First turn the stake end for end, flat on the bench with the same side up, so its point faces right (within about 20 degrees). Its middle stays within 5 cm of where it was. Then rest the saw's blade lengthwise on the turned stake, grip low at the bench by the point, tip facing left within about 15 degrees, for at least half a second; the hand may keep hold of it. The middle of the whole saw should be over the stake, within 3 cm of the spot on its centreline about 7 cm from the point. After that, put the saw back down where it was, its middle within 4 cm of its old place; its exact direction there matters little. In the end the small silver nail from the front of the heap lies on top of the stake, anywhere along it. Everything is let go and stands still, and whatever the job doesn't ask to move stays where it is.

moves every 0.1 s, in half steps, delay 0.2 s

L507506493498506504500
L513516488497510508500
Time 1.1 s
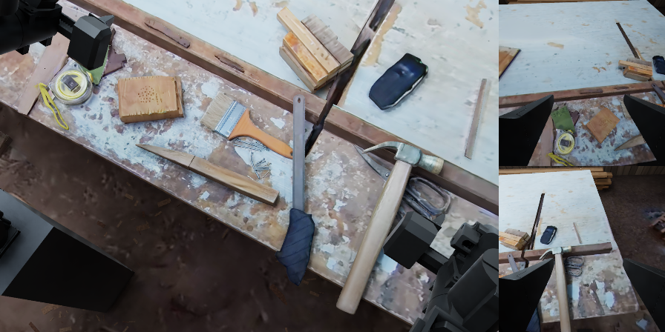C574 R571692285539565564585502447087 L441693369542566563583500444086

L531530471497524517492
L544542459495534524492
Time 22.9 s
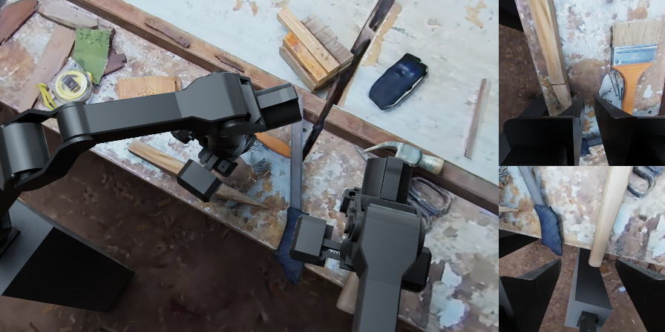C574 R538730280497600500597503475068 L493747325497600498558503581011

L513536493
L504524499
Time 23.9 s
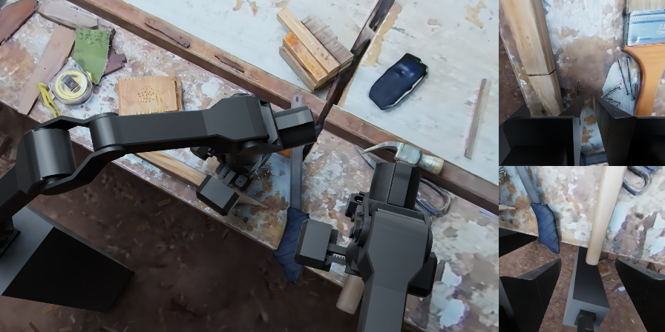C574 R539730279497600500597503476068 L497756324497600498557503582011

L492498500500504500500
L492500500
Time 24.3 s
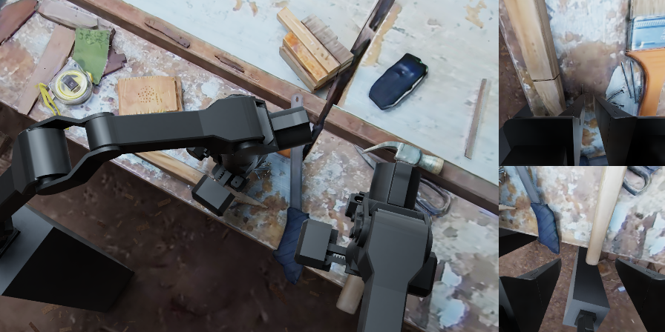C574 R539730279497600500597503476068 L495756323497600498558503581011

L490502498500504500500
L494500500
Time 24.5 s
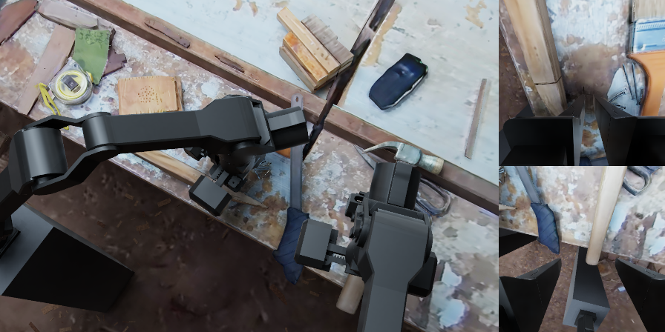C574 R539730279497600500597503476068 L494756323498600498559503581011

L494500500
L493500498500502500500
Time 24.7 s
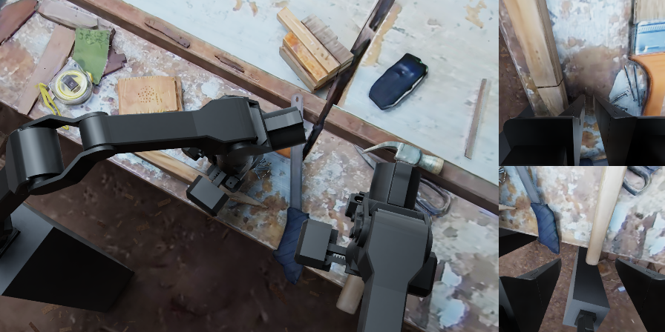C574 R539730279497600500597503476068 L493756323498600498560503580011

L492502497
L497504500
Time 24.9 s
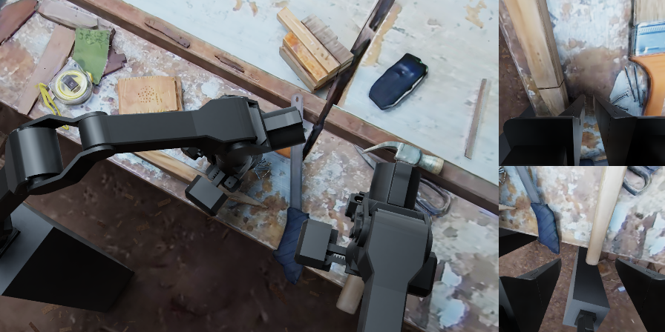C574 R539730279497600500597503476068 L493756323498600498560503580011

L500506500
L500506500
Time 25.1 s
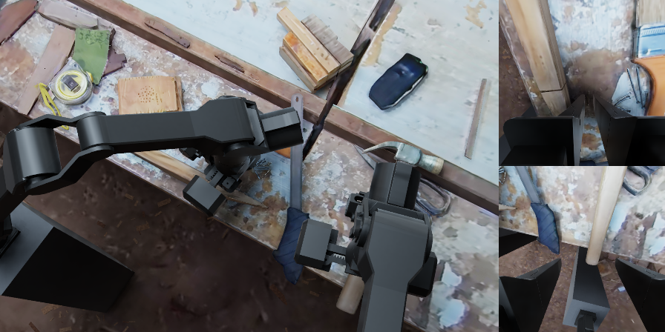C574 R539730279497600500597503476068 L492757323498600498561503579011

L499508501
L500508500
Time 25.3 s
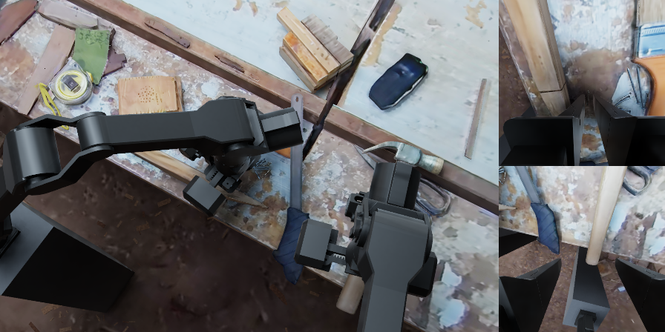C574 R539730279497600500597503476068 L492757323498600498561503579011

L499508499
L500508500
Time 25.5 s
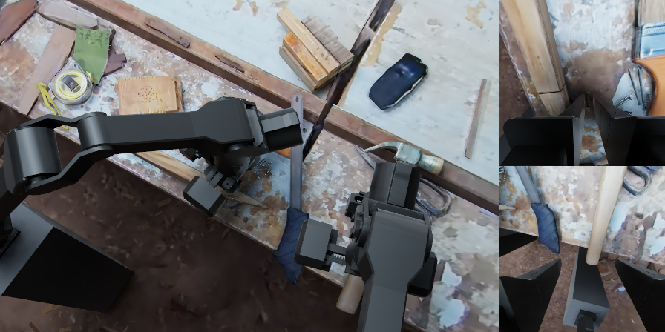C574 R539730279497600500597503476068 L492758323498600498561503579011

L500508500
L500500500
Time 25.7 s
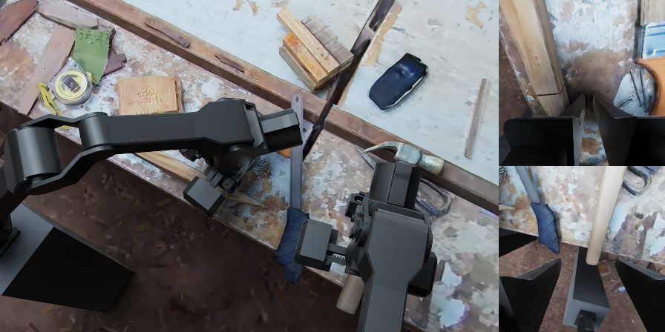C574 R539730279497600500597503476068 L492758323498600498561503579011

L500500500
L500500503
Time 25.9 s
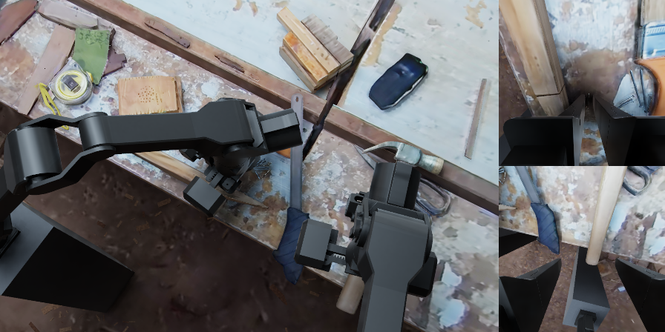C574 R539730279497600500597503476068 L492758323498600498561503579011

hold
L500500500500500500489
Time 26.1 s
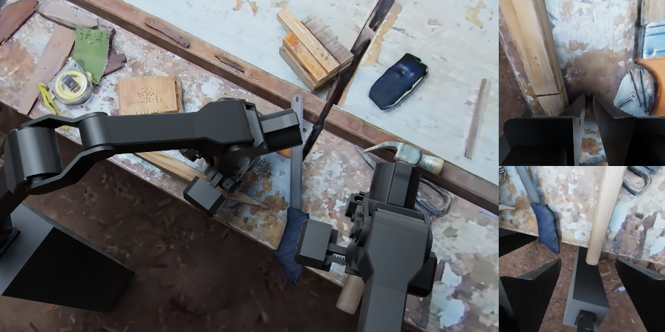C574 R539730279497600500597503476068 L492758323498600498561503579011

L500500500500500500489
hold
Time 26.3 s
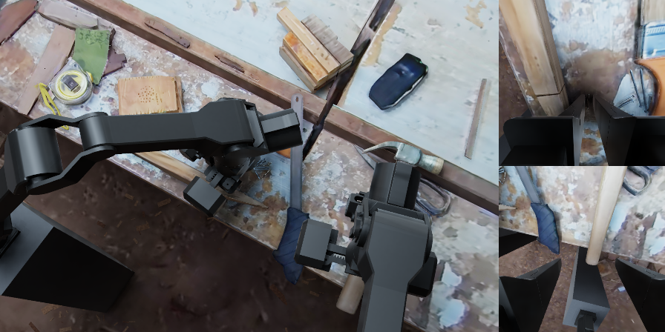C574 R539730279497600500597503476068 L492758323498600498561503579005

hold
hold
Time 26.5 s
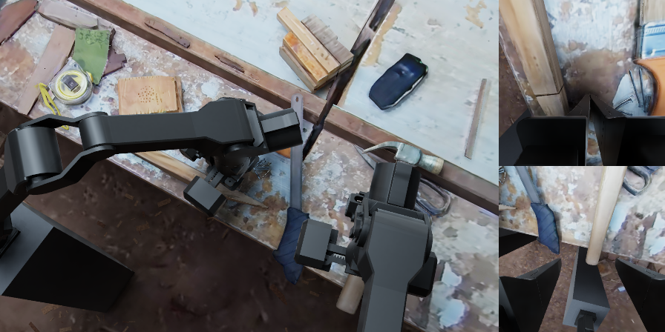C574 R539730279497600500597503476068 L492758323498600498561503579000

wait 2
L499486501
L499474499
L499454499
L494442500
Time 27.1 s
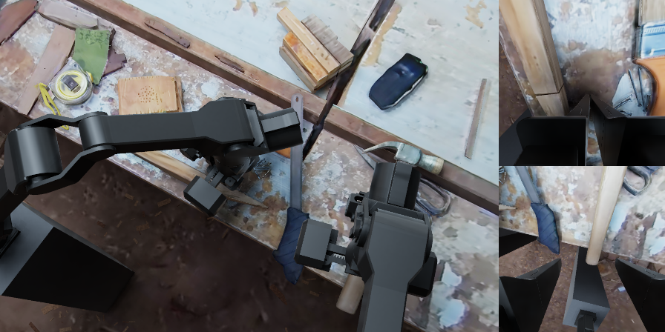C574 R539730279497600500597503476068 L492756323498600498561503579000

L483452500501494499500
L472466496499488499500
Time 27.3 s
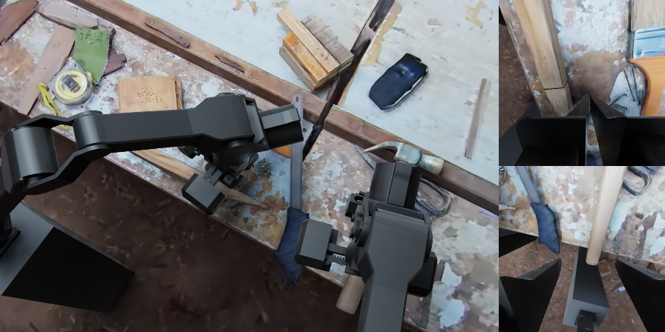C574 R539730279497600500597503476068 L492751323498600498561503579000

L462486495500486500500
L456494492500484500500
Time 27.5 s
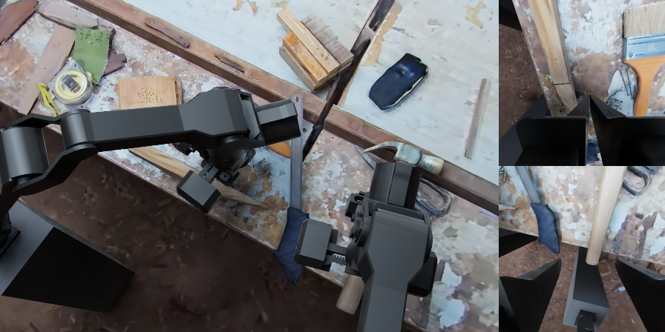C574 R539729279497600500597503476068 L490748323498600498559503580000

L452502493500484500500
L453502494499484499500
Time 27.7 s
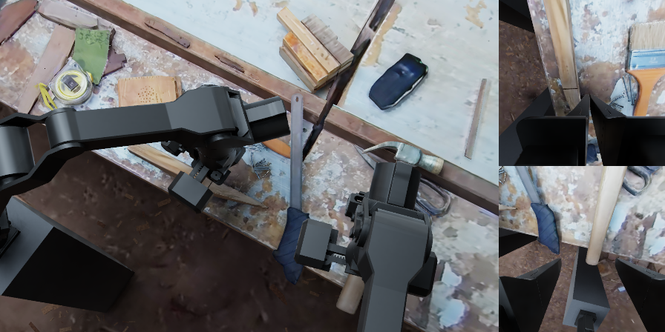C574 R539729279497600500597503476068 L486747322498600498555503583000

L462510495499486499500
L469518496500490500500
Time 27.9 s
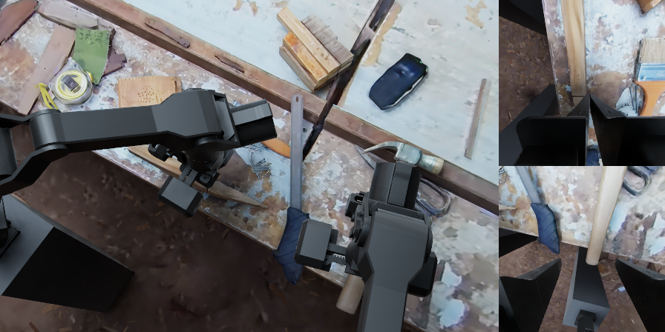C574 R539729279497600500597503476068 L480747322498600498549503587000

L482516498
L490510498
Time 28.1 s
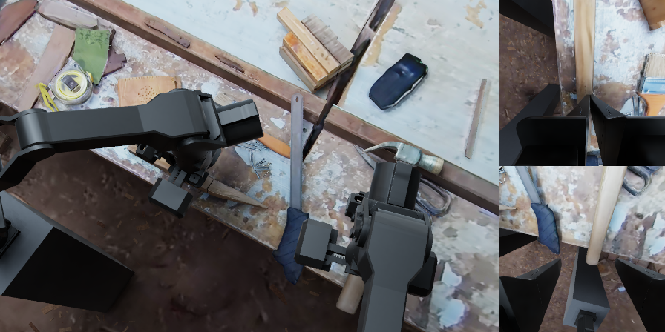C574 R539729279497600500597503476068 L476749321498600497546503589000

L497504500
hold
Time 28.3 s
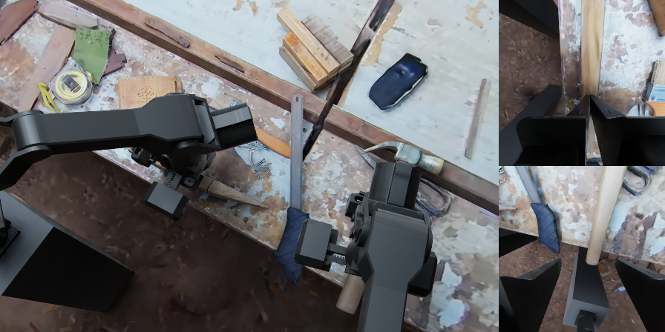C574 R539729279497600500597503476068 L475750321498600497545503589000

hold
hold
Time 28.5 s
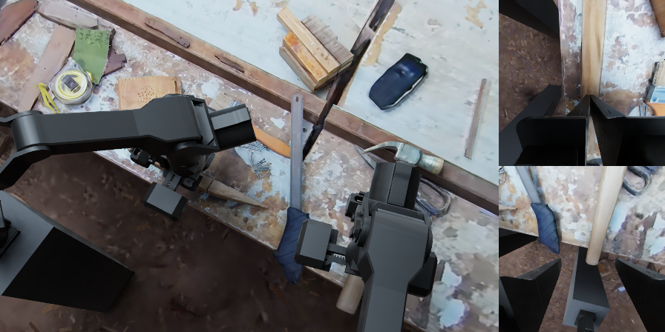C574 R539730279497600500597503476068 L475750321498600497545503589000

hold
L500502500
L500506500
L500510500
L501508501
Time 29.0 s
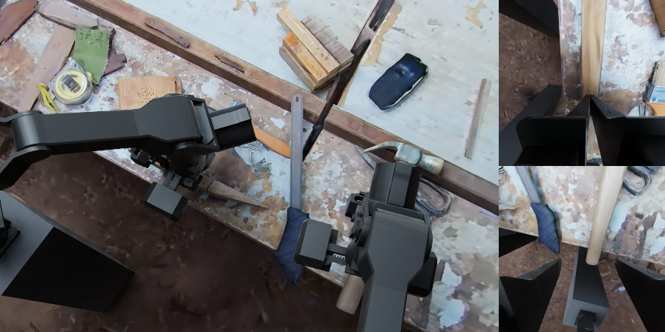C574 R539730279497600500597503476068 L475750321498600497545503589000

L499510499
L500510500
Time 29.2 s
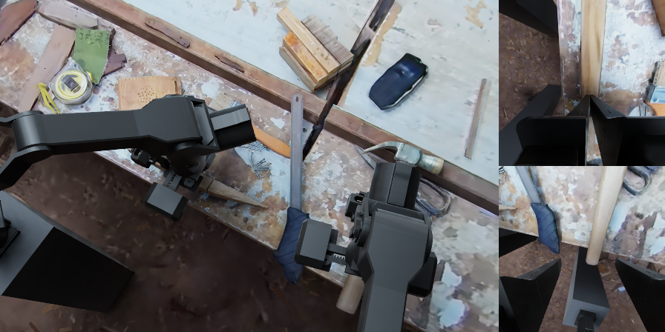C574 R539730279497600500597503476068 L475751321498600497545503589000

L501510499
L500500500
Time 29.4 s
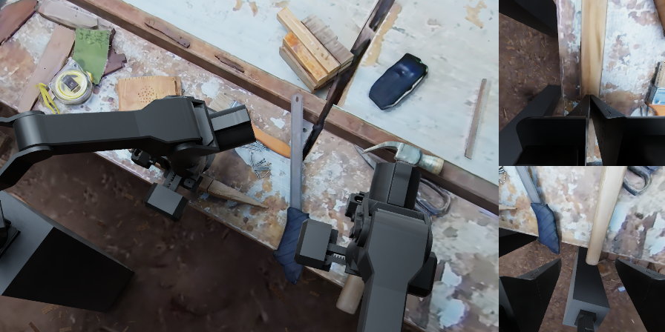C574 R539730279497600500597503476068 L475752321498600497545503589000

L500500500
hold
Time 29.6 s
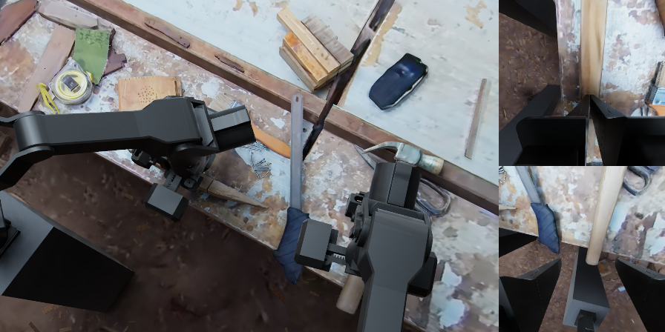C574 R539730279497600500597503476068 L475752321499600498545503589000

hold
hold
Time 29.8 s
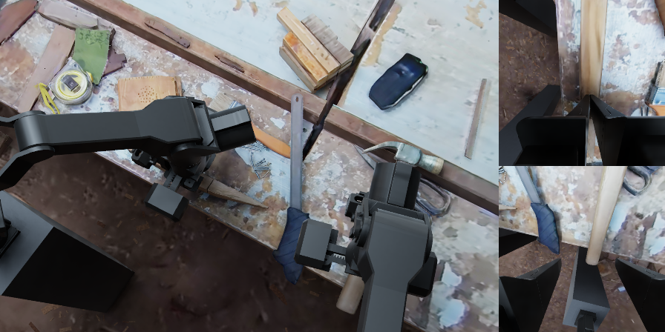C574 R539730279497600500597503476068 L475752321498600497545503589000

L500500500
L500496500
L500496500501500499516
L500498500501500499516
L500498500500500500513
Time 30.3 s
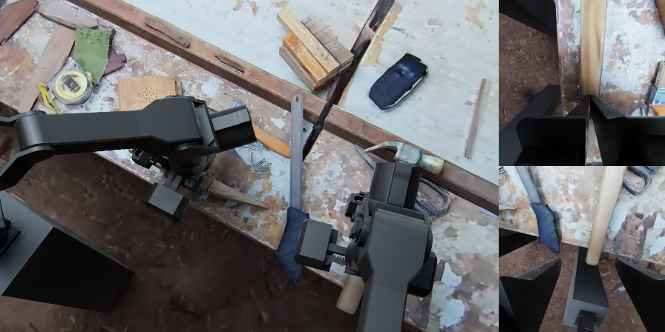C574 R539730279497600500597503476068 L475752321498600497545503589002

hold
L500482500
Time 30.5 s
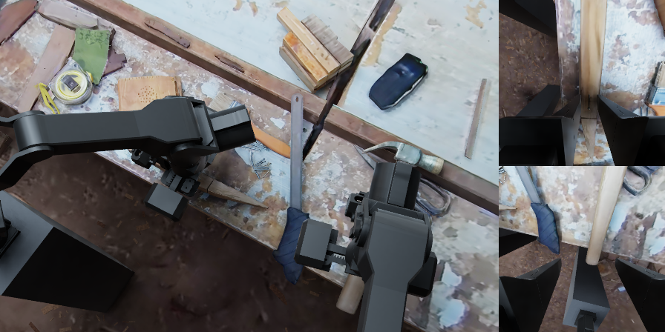C574 R539730279497600500597503476068 L475752321499600498545503589017

L500468500
L493438504
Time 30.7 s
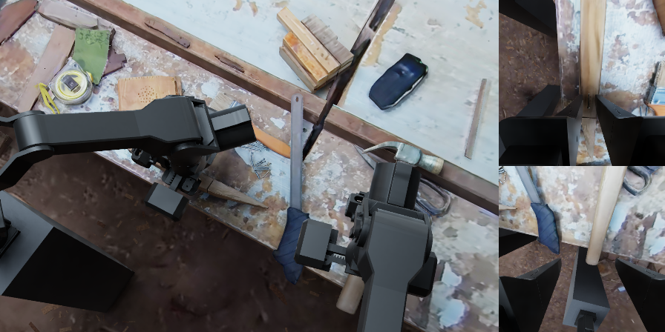C574 R539730279497600500597503476068 L476751321499600498545503589015

L484420507
L471410519
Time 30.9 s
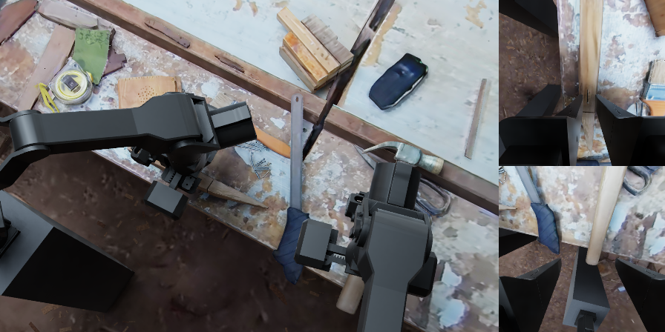C574 R539730279497600500597503476068 L476746321499600498545503589015

L458414526
L461434523
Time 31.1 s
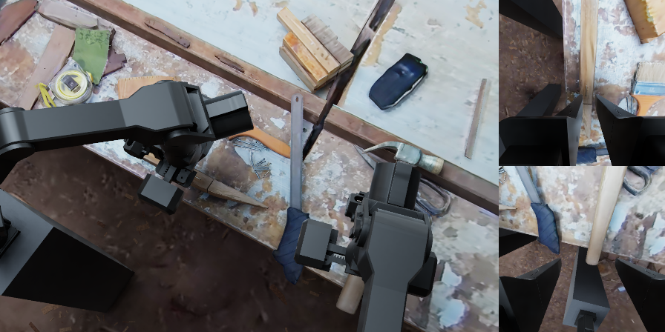C574 R539730279497600500597503476068 L473737323498600498545503589015

L470456515
L486480508
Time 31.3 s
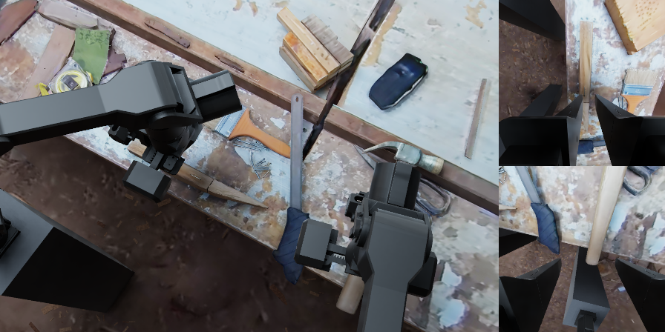C574 R539730279496600500597503476068 L470731325498600498545503589015

L496492504
hold
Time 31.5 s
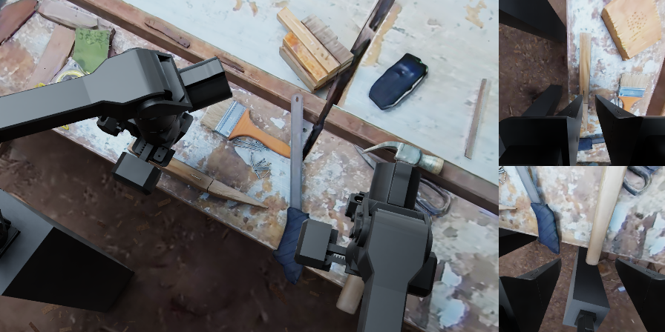C574 R539730279496600500597503476068 L467727327498600498545503589015

hold
hold
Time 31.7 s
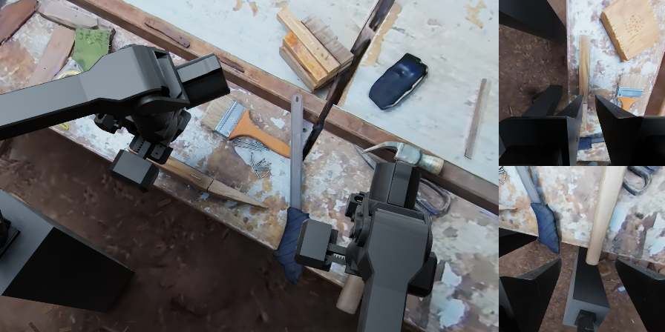C574 R539730279497600500597503476068 L467727327498600498545503589015

hold
hold
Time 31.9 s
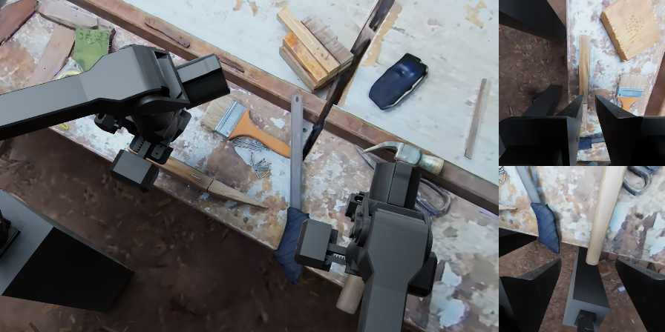C574 R539730279497600500597503476068 L467727327498600498545503589015

hold
hold
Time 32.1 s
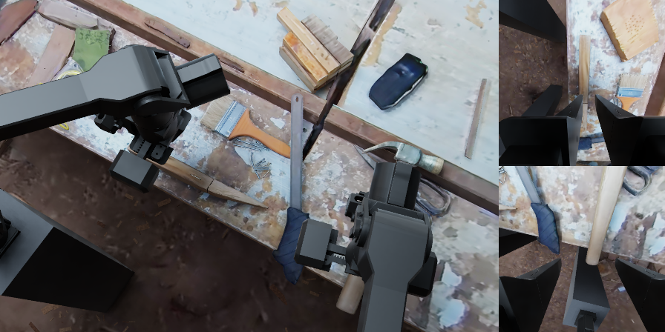C574 R539730279497600500597503476068 L467727327498600498545503589015

hold
hold
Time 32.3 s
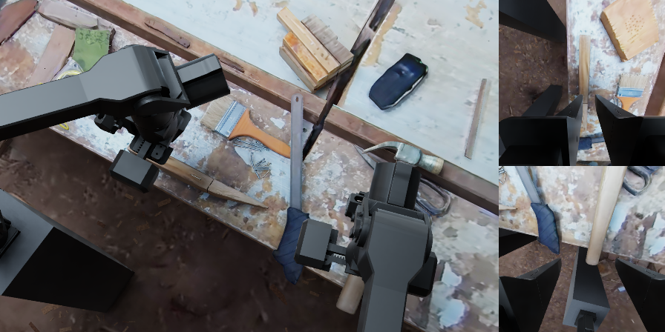C574 R539730279497600500597503476068 L467727327498600498545503589015

hold
hold
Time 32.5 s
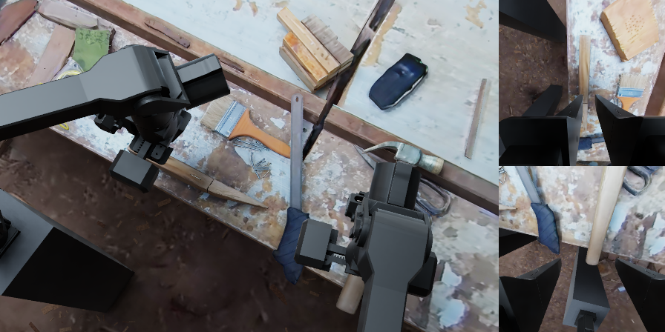C574 R539730279497600500597503476068 L467727327498600498545503589015

hold
hold
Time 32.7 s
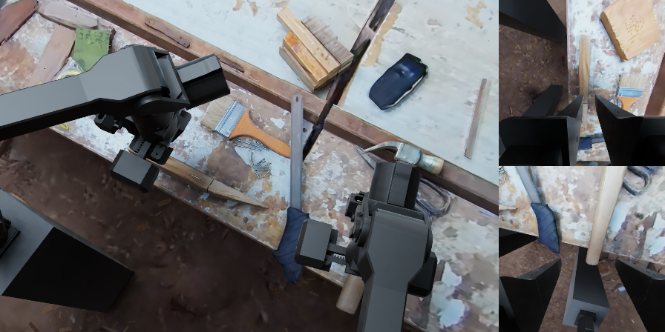C574 R539730279497600500597503476068 L467727327498600498545503589015

done
